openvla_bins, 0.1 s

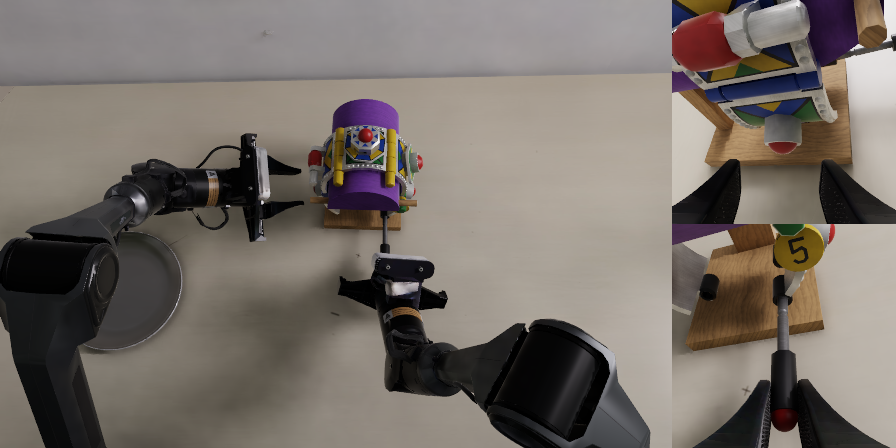R 78 62 881, -8 -53 84, 97 15 18, 15. L -68 -58 898, 83 -4 55, 9 99 -7, 45. Camera 872, -3 -43 -90

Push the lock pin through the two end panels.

128 128 128 128 128 128 0 133 127 131 128 128 128 117
